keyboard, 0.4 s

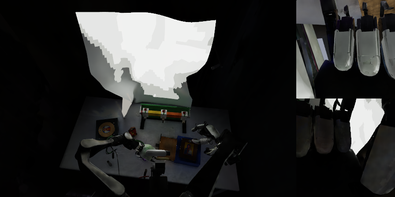R 265 1050 437, -99 0 10, -10 6 -99, 44, tips 43 106 70, 46 37 77, 26 76 7, 41 75 -8, 54 72 -21. L -38 1272 365, -19 86 -48, 95 4 -30, 30, tips 46 -98 67, 45 -42 71, 25 -71 7, 30 -78 -18, 50 -69 -22. Camera 1288, -1 83 56, 100 2 0

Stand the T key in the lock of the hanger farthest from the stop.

R> a18 f7 s5 i5 q6 l2 z8 L> a1 r22 s1 z7
